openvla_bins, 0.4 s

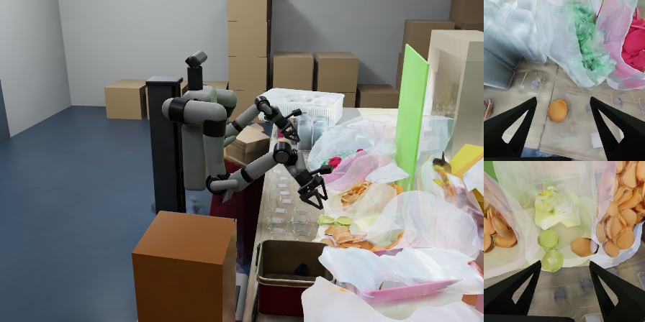R 291 147 1711, 62 79 3, -35 31 -89, 84. L 268 -118 2343, 70 65 29, 7 34 -94, 89. Base. Camera 833, 0 -94 -34

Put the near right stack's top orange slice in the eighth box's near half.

133 158 110 130 170 146 232 128 128 128 128 128 128 253 128 128 128
